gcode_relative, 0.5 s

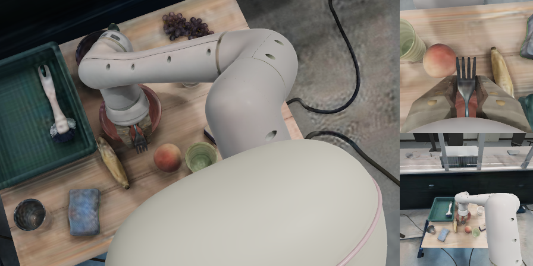R 493 30 102, -41 4 -91, 10 99 0, 26. Camera 122 33 1277, 27 -12 -96, -41 -91 0

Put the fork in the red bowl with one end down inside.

G91 G1 X0.1 Y0.2 Z-3.2 A0.0 B0.0 C0.0 S0.0
